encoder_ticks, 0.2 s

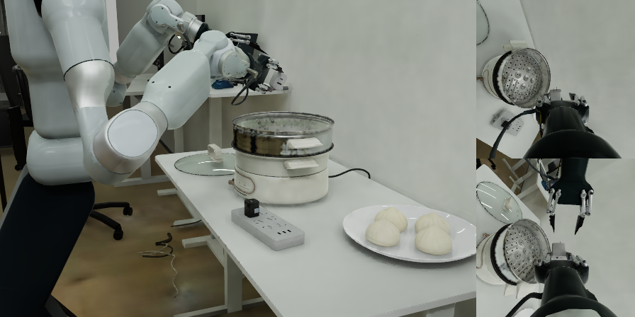R joints -50 54 7 124 -37 -17 -38, 538 -46 342, 79 55 -28, 41 -13 90, 48. L joints 32 -60 5 -132 -120 -29 -71, 507 11 381, 80 -41 -44, 40 -19 90, 66. Camera -47 -1260 501, 35 90 -27, 93 -36 0
1478,2665,2131,3461,1630,1851,1618,48,2407,1361,2103,546,687,1722,1245,66

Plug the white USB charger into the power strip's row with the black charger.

1457,2590,2148,3467,1618,1908,1612,3,2414,1377,2087,513,681,1712,1224,66
